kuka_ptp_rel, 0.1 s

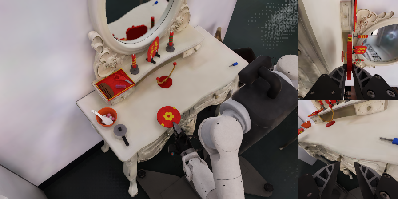R joints -2 35 -49 -110 64 -9 38, 198 -340 173, 62 57 -54, 44 -82 -36, 33. L joints -30 64 97 -114 -99 -2 -39, 234 156 192, 95 -33 0, 0 0 100, 9. Camera -124 614 1357, 41 -33 -85, -63 -77 0

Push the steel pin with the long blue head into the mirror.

R: PTP_REL {A1 -0.24, A2 -0.14, A3 0.17, A4 -0.03, A5 0.11, A6 -0.09, A7 -0.04}
R: GRIP(34.0)
L: GRIP(0.0)
